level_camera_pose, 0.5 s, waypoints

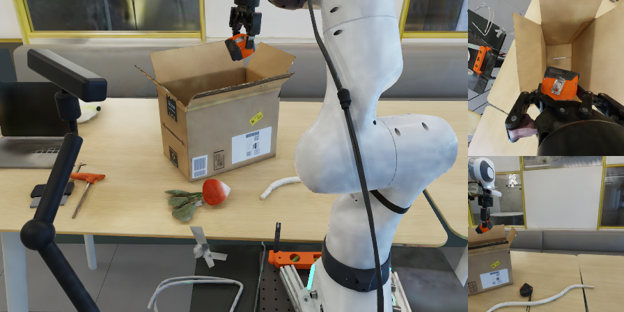R 24 335 1199, -11 99 -13, -45 6 89, 83. Camera 728, 0 51 86, 100 0 0
R506584550489599487455506589083

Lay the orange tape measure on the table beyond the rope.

R556580555479598493493506600043
